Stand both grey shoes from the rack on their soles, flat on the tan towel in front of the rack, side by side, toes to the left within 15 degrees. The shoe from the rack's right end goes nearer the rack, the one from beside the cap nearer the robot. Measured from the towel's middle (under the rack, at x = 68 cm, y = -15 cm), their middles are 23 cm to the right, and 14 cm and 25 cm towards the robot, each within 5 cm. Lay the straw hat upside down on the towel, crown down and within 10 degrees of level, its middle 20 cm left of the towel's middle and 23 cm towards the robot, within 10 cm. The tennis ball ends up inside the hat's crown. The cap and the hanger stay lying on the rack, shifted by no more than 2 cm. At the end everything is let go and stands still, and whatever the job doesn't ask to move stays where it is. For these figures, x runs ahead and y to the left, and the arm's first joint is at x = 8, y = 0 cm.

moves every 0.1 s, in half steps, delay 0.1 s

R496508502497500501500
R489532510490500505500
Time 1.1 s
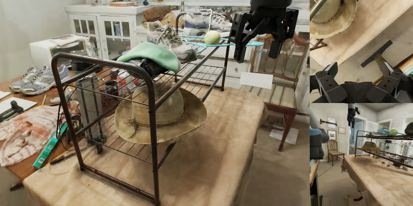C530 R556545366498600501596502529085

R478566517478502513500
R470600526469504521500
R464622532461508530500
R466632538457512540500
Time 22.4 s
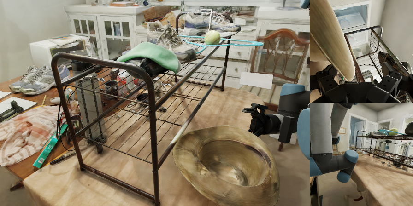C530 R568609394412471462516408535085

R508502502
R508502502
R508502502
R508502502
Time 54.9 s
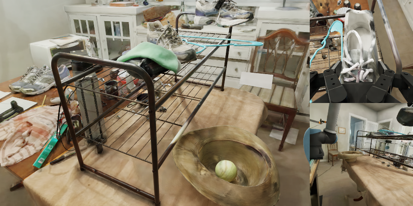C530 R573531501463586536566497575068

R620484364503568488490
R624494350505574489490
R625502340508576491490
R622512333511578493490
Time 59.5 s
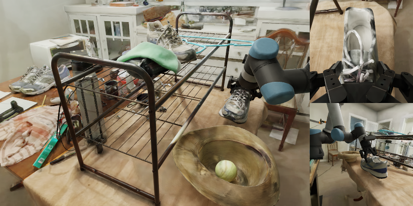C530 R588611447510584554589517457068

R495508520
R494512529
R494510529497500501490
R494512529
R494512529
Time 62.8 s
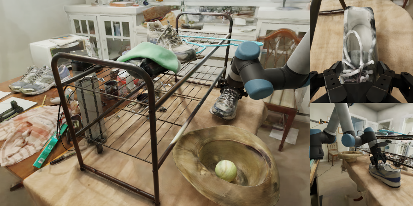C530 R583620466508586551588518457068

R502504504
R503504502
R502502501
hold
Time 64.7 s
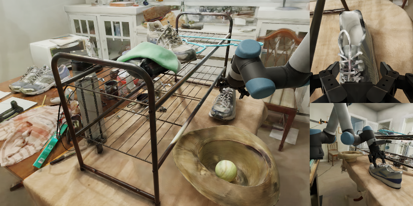C530 R582617462508585551588518457078

R489484472
R489486472
R489484472
R489484472
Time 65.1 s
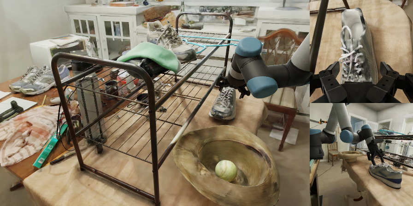C530 R580615458508585551588518457078

R491490480
R496496488
R497500493
R497500493
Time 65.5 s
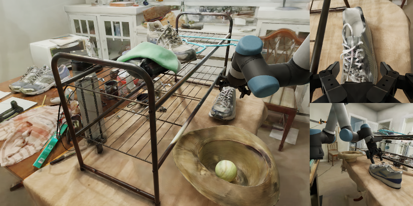C530 R579613456508585551588518457078

R499502495
R499500495
hold
hold
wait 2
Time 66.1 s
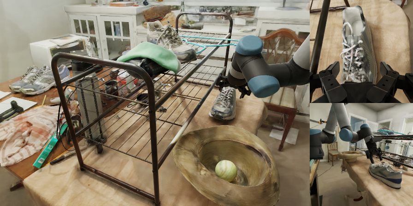C530 R579613455508586551588518457078

R498490496
R492460486504498498500
R488418469509496494500
R484378448515492490500
R485354428519490488500
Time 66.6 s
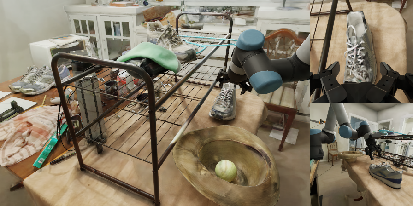C530 R578604452509584554589517459078

R488342408522488487500
R494340394523488488500
R502348384523490488500
R509366381523490488500
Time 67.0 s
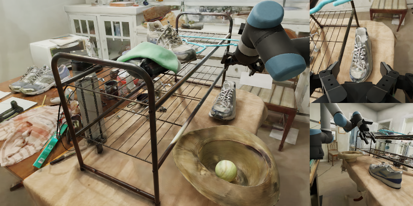C530 R576576435511575565593515467078

R515390387521492489500
R518416401519492493500
R518440424515494495500
R513464452509496496500
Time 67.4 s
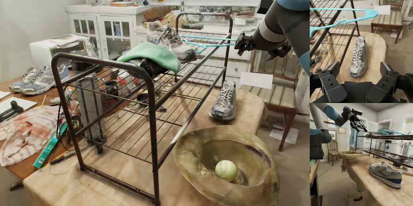C530 R579557416511565575595514474078

R506484478
R501498494
hold
hold
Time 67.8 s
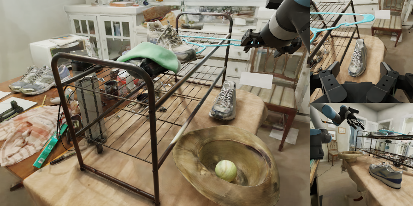C530 R580554411511563577596513475078

hold
R491496506498498499500
R463482522495488497500
R423464547488476493500
R382446564485462491500
R349434575481452489500
R327428573479446488500
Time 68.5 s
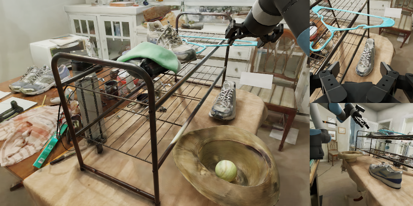C530 R565547419502568573599508490078

R315428566479444488500
R315432554481444489500
R325442541483446490500
R347452529485452491500
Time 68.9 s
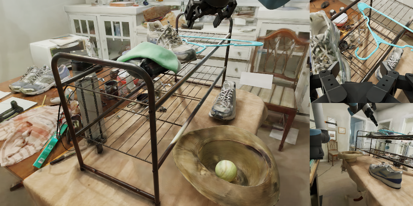C530 R533535430484577561597501524078

R380464516490464494500
R425478508492476498500
R465490504498490499500
R489496503
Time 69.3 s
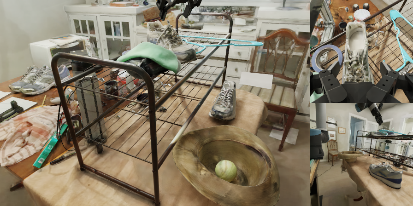C530 R514529433475582552590500544078

R498498503
hold
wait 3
R497508505500500500507
R494518510500500500507
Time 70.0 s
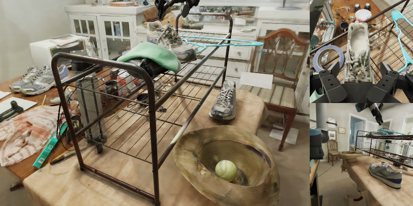C530 R513529433475582552590500544078

R492528514500502500507
R492530514
R495522509
R496520507
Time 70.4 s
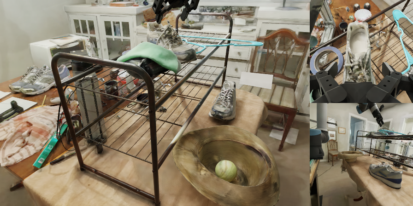C530 R511533435475582552590500544085

R496520507
R495524509
R496522507
R496520507
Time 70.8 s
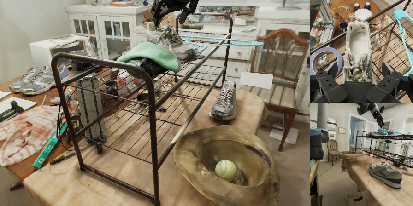C530 R510536437475582552590500544085

R496520507
R497518505
R497516505
R498514503500502500500
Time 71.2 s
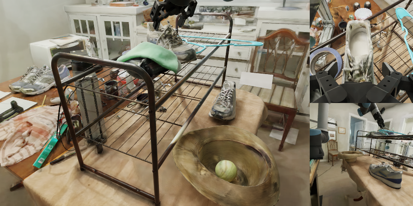C530 R509538438475582552590500544085

R498516503
R498514503
R498514503
R499512502
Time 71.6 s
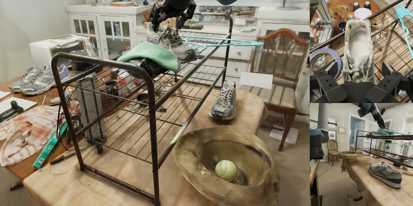C530 R509540439475582552590500543085

R499510502
R499510502
R499510502
R500508500
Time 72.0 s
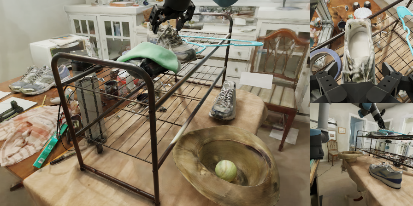C530 R508541440475582552590500543085

R500508500
R500510500
R499510502
R499510502
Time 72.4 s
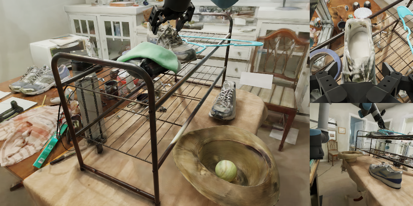C530 R508542440475581552590500543085

R499510502
R499508502
R499508502
R499508502
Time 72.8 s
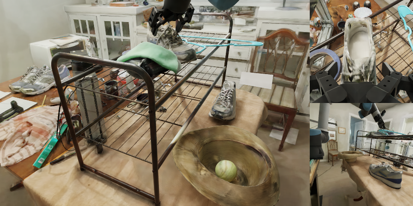C530 R508543440475582552590500543085

R500508500
R500506500
R501504498
hold
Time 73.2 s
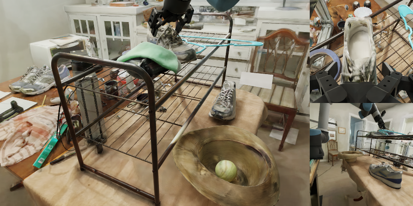C530 R508544441475582552590500543085

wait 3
R500500500500502500460
R500500500500502500460
R500500500500502500460
R500500500500500500460
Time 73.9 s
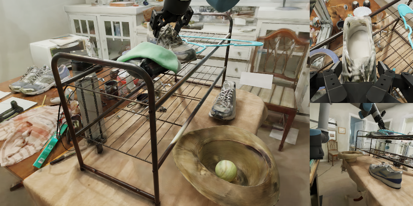C530 R508544441476582552591500542065

R500500500498500499460
R500500500498500499460
R500500500499500502460
hold
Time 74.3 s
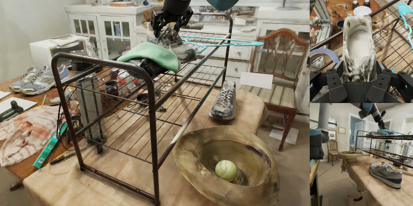C530 R508544441476582552591500542061

R500488500
R500478500
R500468500
R500466500
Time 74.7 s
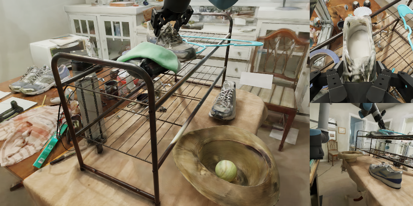C530 R508543440476582552591500542061

R499462502
R499460502
R499458502
R500458500
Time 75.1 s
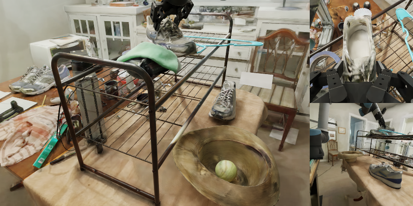C530 R508538441476582552591500542061

R500458500
R499458502
R499470502
R499480502
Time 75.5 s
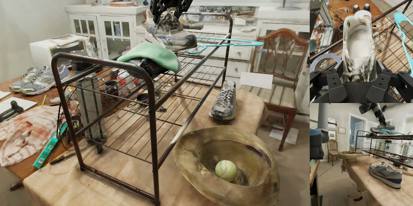C530 R508532441476582552591500542061

R500488500
R500488500
R500490500
R500492500
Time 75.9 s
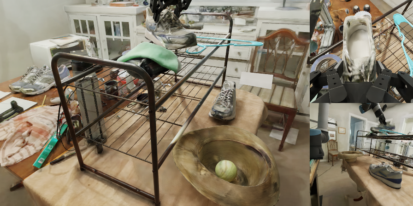C530 R508531441476582552591500542061

R500496500
hold
hold
hold
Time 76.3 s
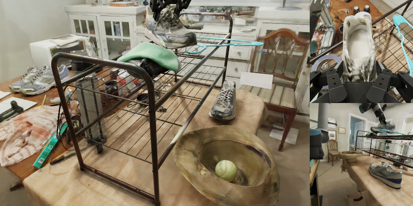C530 R508531441475582552591501542061

R516500500501504498490
R562502498501518498490
R628506493504538498490
R692514481508558498490
R734522464514572497490
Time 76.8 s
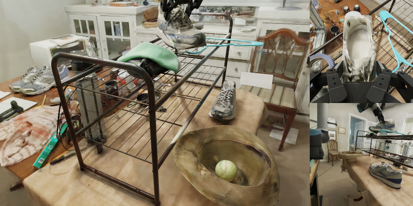C530 R521531440484581556596499529061

R761530443517582499490
R767538423520584498490
R756546405522582499490
R730550399524576498490
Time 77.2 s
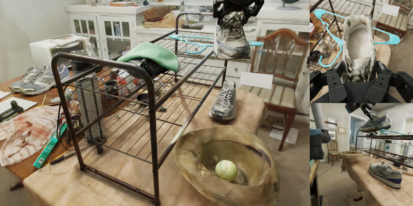C530 R567536429515574565598498479061

R693550402524566498490
R646544418520550498490
R593530444511532497490
R542516474505514499490
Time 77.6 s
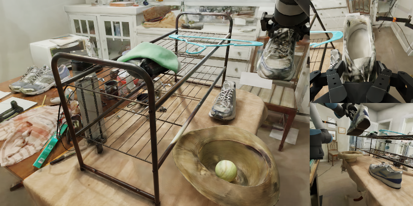C530 R599543413541565564583503444061

R511508493
R503506499
R503506499
R501506498
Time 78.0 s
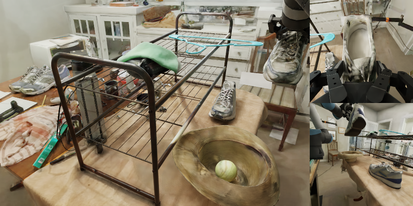C530 R602544411543563564581504441061

R500504500
hold
hold
hold
